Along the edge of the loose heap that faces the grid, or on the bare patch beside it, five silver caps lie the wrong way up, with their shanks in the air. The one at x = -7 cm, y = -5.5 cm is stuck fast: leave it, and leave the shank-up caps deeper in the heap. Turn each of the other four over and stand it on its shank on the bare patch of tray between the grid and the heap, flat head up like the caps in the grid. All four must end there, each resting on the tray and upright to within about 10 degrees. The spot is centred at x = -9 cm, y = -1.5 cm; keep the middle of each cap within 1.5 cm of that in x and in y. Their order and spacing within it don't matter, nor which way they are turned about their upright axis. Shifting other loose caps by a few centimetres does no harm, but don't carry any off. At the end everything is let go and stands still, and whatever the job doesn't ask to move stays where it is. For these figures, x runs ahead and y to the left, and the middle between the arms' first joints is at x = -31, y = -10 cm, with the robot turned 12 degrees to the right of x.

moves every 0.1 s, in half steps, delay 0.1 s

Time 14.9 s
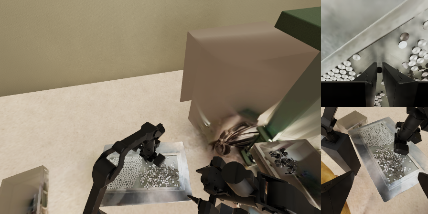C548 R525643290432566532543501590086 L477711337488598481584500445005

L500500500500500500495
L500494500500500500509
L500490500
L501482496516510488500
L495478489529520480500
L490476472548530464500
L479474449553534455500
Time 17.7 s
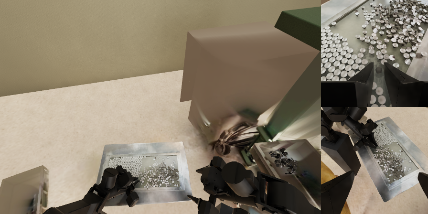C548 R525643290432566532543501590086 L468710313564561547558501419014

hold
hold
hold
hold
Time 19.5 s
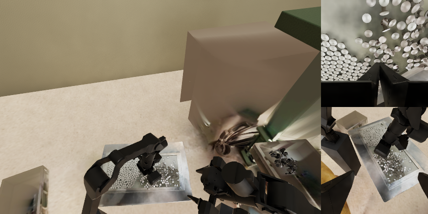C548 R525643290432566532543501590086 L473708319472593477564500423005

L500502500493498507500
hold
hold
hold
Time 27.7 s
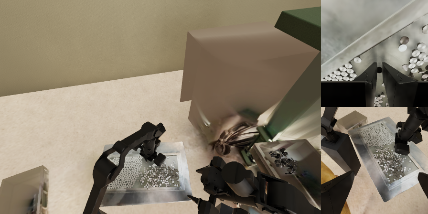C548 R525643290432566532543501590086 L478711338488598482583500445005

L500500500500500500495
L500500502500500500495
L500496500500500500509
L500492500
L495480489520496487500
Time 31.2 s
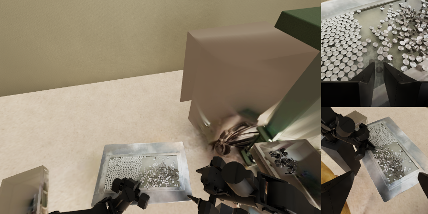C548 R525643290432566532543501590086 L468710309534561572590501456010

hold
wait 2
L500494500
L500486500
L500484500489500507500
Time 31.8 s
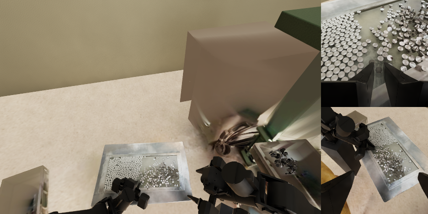C548 R525643290432566532543501590086 L468710309534561572590501456012

L500488500478500511500
L504488503463500517500
L507486507457500520500
L513486510450512527500
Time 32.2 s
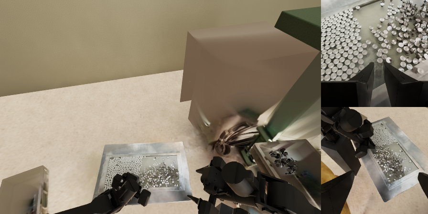C548 R525643290432566532543501590086 L469707310528575559590501456012

L515492510445526531500
L518496515444542537495
L520500517446550541495
L518502515451558548496
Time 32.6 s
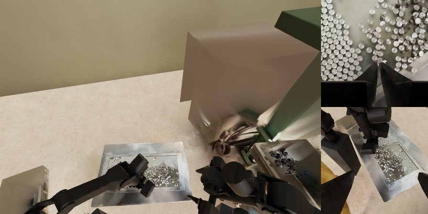C548 R525643290432566532543501590086 L472705312518595527582501443004

L516506512456564550500
L512508512467562550500
L509510509473558549500
L503510505482548542500
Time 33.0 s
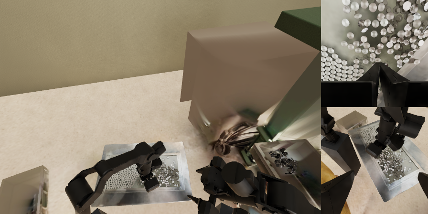C548 R525643290432566532543501590086 L475706315484599493545501411000

L502508502487540535509
L500504500493520519500
L500502502499506506500
hold
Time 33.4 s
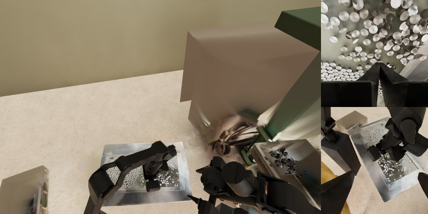C548 R525643290432566532543501590086 L476708316464593492524501403000

hold
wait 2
L500504500
L500512498
L500510500
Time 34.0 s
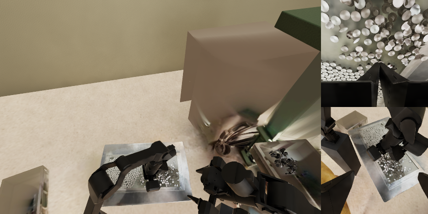C548 R525643290432566532543501590086 L476708316464593492524501403000

L500508500
L500506500
L500504500
L500502498
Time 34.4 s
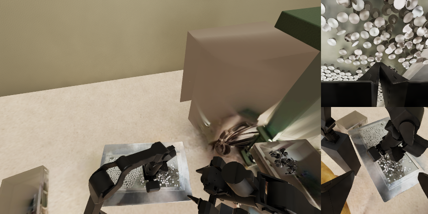C548 R525643290432566532543501590086 L476710316464593492524501403000

L501502494
L501502494
L501502492
L501502492
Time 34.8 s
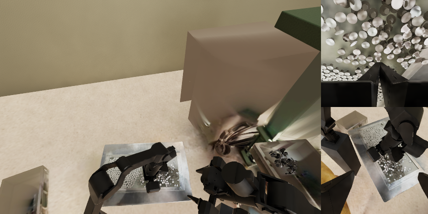C548 R525643290432566532543501590086 L476710315464593493524502403000

L501502492
L501502490
L501502492
L501502494
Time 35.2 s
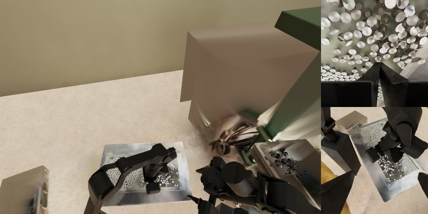C548 R525643290432566532543501590086 L476710314464593493524502403000

hold
L500496500
L498488502
L499482504500502502500
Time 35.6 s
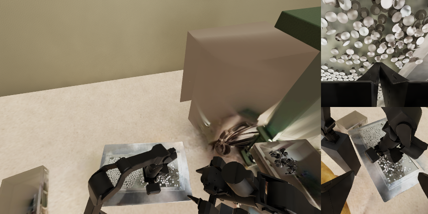C548 R525643290432566532543501590086 L476709313464593492524501403000

L500480502499506504500
L502482500499512506500
L502488500499514508500
L502500502499514508514
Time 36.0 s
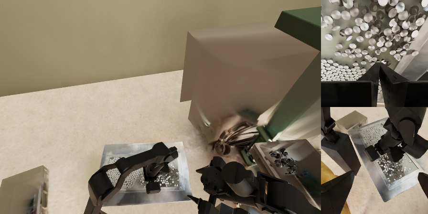C548 R525643290432566532543501590086 L477706314461592493519501402000

L500510502499514508512
L500514502499514508500
L500516502499510506500
L500510500499506504500
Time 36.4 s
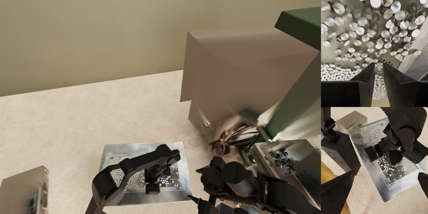C548 R525643290432566532543501590086 L477707314457590496511501401010

hold
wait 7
L500502500
L500504502
L500508500
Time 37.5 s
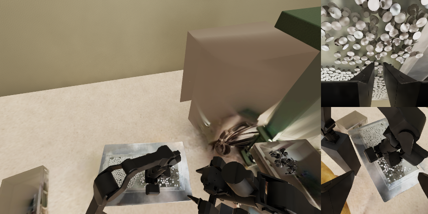C548 R525643290432566532543501590086 L477708314455589497508501400011

L500510500
L500510500
L500508500
L500504500
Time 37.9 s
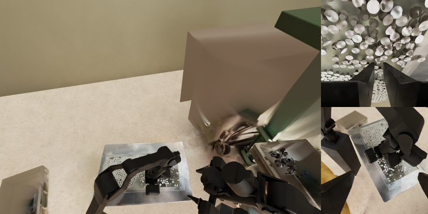C548 R525643290432566532543501590086 L477710314455589497508501400011

L498502500
L500500500500500500495
L500500500502500500495
L500500500500500500495
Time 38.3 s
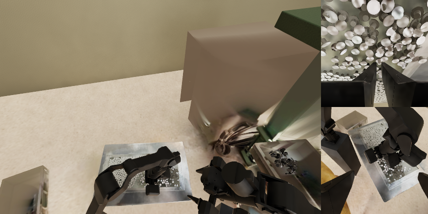C548 R525643290432566532543501590086 L476711314455589497508501400005

hold
hold
hold
L500500500500500498509
L500496500
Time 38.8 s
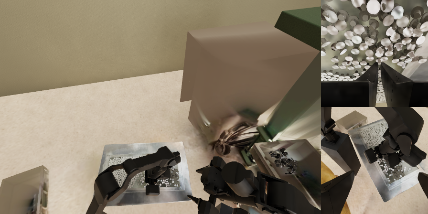C548 R525643290432566532543501590086 L476711314455589497508501400002

L500492500
L502486500
L500484500
L500488502
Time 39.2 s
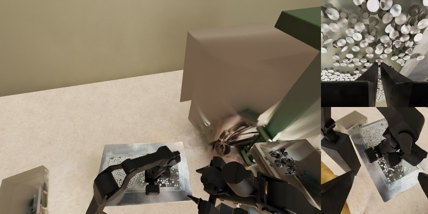C548 R525643290432566532543501590086 L476709314455589497508501400002

L500496502
hold
hold
L500496502502486484500
L499494504504472470500
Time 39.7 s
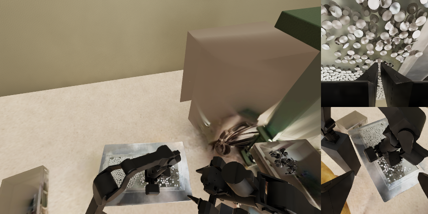C548 R525643290432566532543501590086 L476708314456590497509501400002

L500492512511456453500
L499492520516448444500
L499492534527440435500
L502492545536438432500
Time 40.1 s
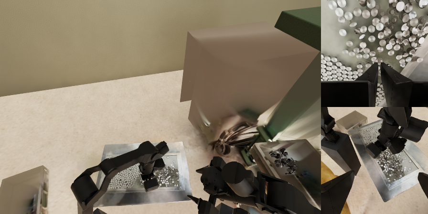C548 R525643290432566532543501590086 L476706317490599497540501408002

L501494553546440432500
L500496559554442435500
L500500555557456441500
L501502551560466448500
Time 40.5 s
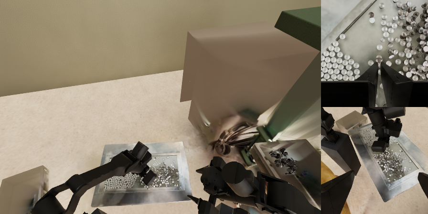C548 R525643290432566532543501590086 L476706327529590534574501433002

L501504538557482458500
L500504528554494461500
L500504516545500470500
L499504506536502477500
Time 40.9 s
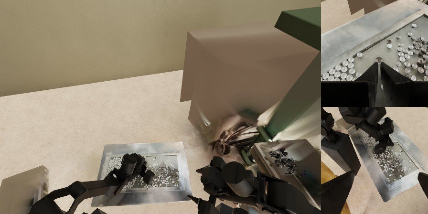C548 R525643290432566532543501590086 L477707335546558567582501443002

L500512502518502486500
L498518500505500495500
L500514500
L500508498
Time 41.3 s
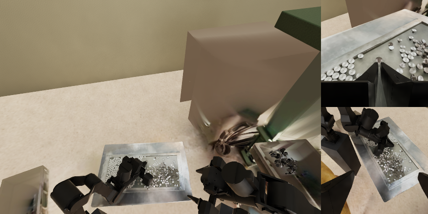C548 R525643290432566532543501590086 L477710336551546572581501442002

L500502500500500500514
L500500500502500500512
hold
hold
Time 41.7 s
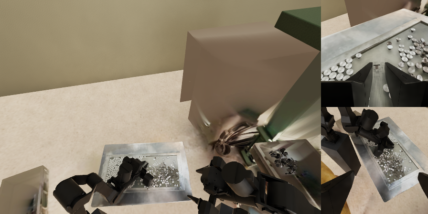C548 R525643290432566532543501590086 L477710335551546572581501442015

hold
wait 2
L498496500
L498492500
L500492500482500512500
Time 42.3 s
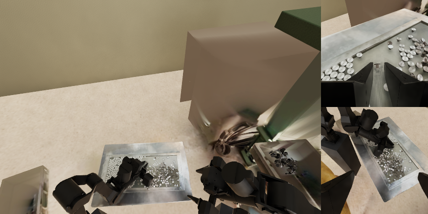C548 R525643290432566532543501590086 L477710335551546573581501442015

L502490502466500523500
L502494502446500539500
L504492503435500545500
L503492505426498550500
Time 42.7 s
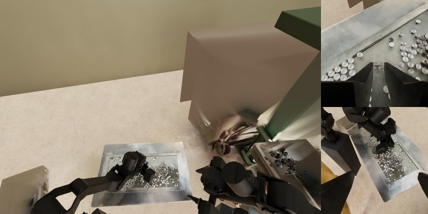C548 R525643290432566532543501590086 L477709336539573556581501442015

L503498505422498553500
L503500505426500552500
L503502505428500550500
L502506502442500540500
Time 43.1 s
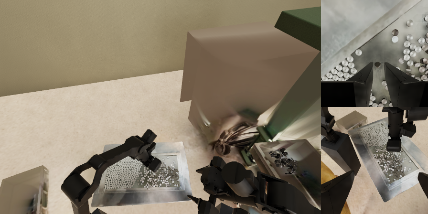C548 R525643290432566532543501590086 L477708336506599509581500442015

L502506502453500532500
L502504502475500517500
L500500502493500505500
hold
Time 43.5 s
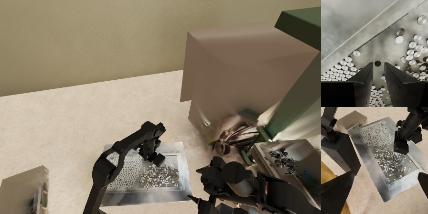C548 R525643290432566532543501590086 L477709336487597482581500442015

hold
hold
hold
L502502502500490500500
L499506504500478500500
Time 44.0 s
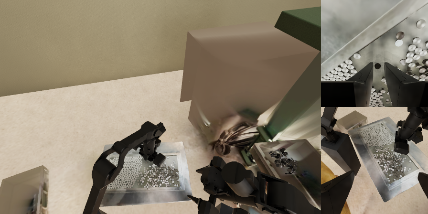C548 R525643290432566532543501590086 L478709337488598483582500443015

L499506504500482500500
L500508502
L500510500
L502508500
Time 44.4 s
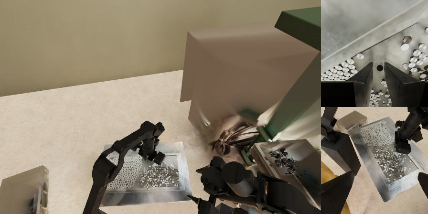C548 R525643290432566532543501590086 L477710338489598481587501451015

L502504498
L500502500
L500500500500500498495
L500502500500500498495
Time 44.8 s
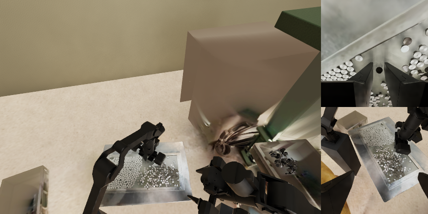C548 R525643290432566532543501590086 L477711337489598481587501451015

L500502498500500500495
L500500500500502500495
L500500502500500500495
L502500500500500500495
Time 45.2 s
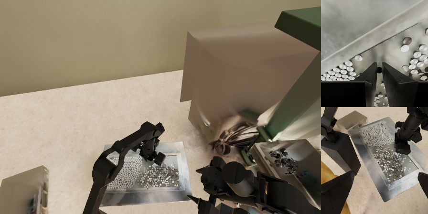C548 R525643290432566532543501590086 L477711337489598481587500450005

L500500500500500500495
L500500500500500500495
L500496500500500500509
L500490500
L497484495516512490500
L496478487531522482500
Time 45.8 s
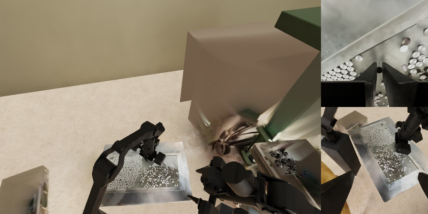C548 R525643290432566532543501590086 L477710337490598483586500450006

L486476468547534466500
L476474444554542459500
L465482422560542448500
L459488405561540440500
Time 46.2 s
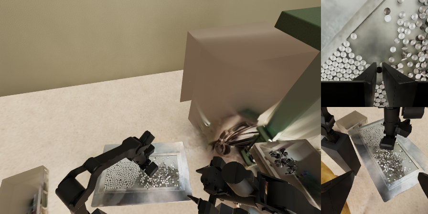C548 R525643290432566532543501590086 L473705328514598514572500430006

L460502411555528439500
L470510427549516440500
L482514455537508451500
L491514477530502460500
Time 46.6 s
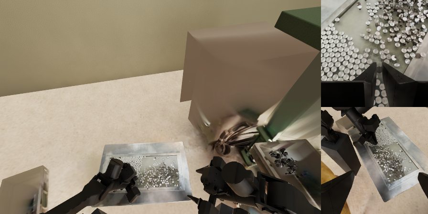C548 R525643290432566532543501590086 L466706312554573541559501419006

L499506494517500478500
L500502498507500493500
hold
hold
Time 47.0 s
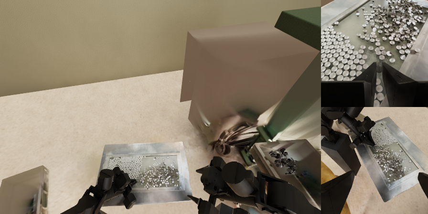C548 R525643290432566532543501590086 L465708311564561547559501419006

hold
hold
L500504500
L498510500
L500510500
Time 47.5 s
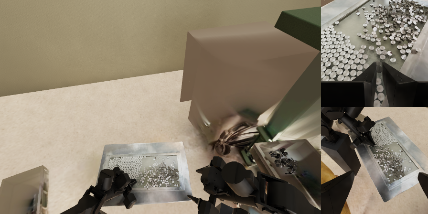C548 R525643290432566532543501590086 L465708311564561548559501419006

L500508500
hold
hold
L500500502500500500514
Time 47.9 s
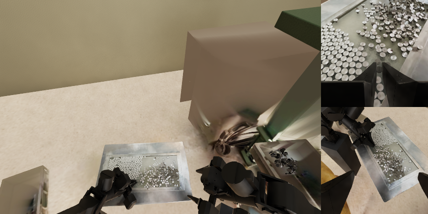C548 R525643290432566532543501590086 L465710310564561548559501419006

L500500502500502500506
hold
L500500500500500500500
L500500500500500500508
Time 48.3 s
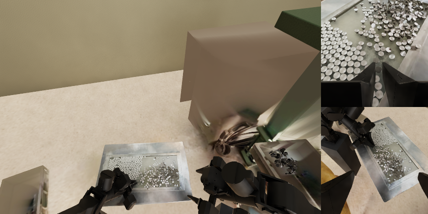C548 R525643290432566532543501590086 L465710310564561546558500419010

L498500502500498500505
hold
hold
hold
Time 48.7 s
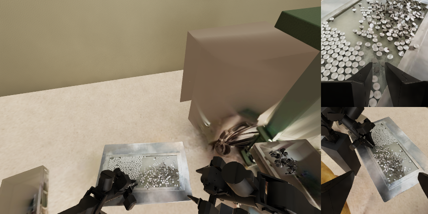C548 R525643290432566532543501590086 L466710309565561546558500418016

L498496502502498502500
L500492500
L500486500
L500484500
L502482500488500516500
